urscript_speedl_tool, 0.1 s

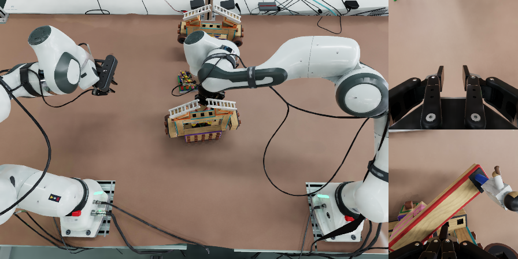R 74 935 423, 22 94 -25, 98 -22 3, 0. L -335 835 470, 21 97 10, -26 16 -95, 31. Camera 1044, -1 95 33, 100 1 0

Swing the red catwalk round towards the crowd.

speedl(in_tool([0.014, -0.004, -0.006, 0.05, 0.02, 0.01]), a=5) # right
rq_move(255) # right
speedl(in_tool([0.000, 0.000, 0.000, 0.00, 0.00, 0.00]), a=5) # left
rq_move(165) # left
